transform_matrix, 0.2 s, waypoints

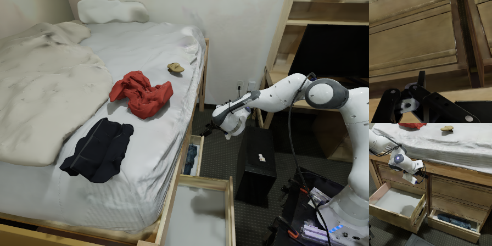R 747 -130 -340, 63 8 -77, -13 99 0, 88. Camera 340 667 484, 43 -62 -65, -82 -57 0
matrix: -0.763 -0.126 0.634 0.747 -0.095 0.992 0.083 -0.130 -0.640 0.003 -0.769 -0.340; gripper: 0.088

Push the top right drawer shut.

done
